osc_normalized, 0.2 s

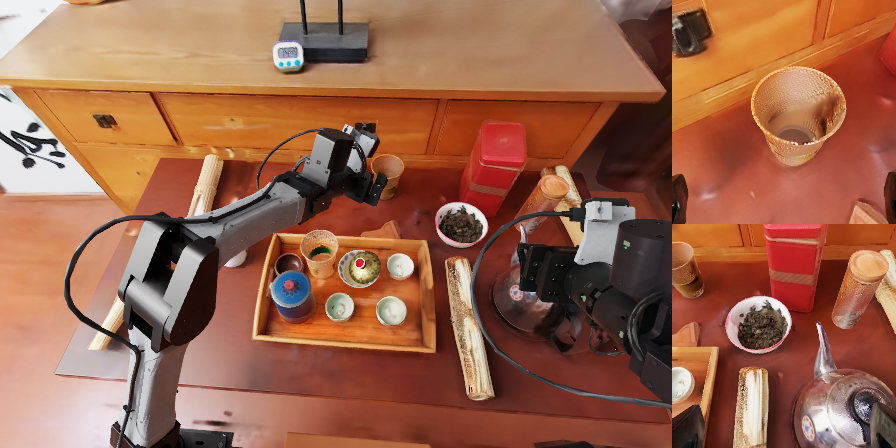R 280 -282 251, 81 0 -59, 0 -100 0, 79. L 539 -12 123, 71 -44 -55, -52 -85 2, 97. Camera 13 -1 698, 56 6 -83, 6 -100 -3

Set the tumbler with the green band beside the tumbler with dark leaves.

[0.000, 0.000, 0.000, 0.000, 0.000, 0.000, -0.63, 0.027, -0.027, -0.002, 0.000, 0.000, 0.000, -1.00]
